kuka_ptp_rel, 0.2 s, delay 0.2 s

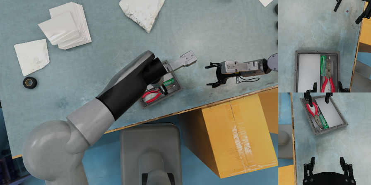R joints 99 46 -127 -58 62 -11 70, 495 -234 116, -3 65 -76, 100 4 0, 69. L joints -107 7 126 -67 -100 55 -29, 458 -19 112, -6 -25 -97, -87 -47 18, 58. Camera 381 81 908, 6 0 -100, -2 -100 0

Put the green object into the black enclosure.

R: GRIP(69.4)
L: PTP_REL {A1 -0.03, A2 -0.01, A3 -0.01, A4 0.09, A5 -0.06, A6 0.00, A7 0.22}
L: GRIP(59.9)
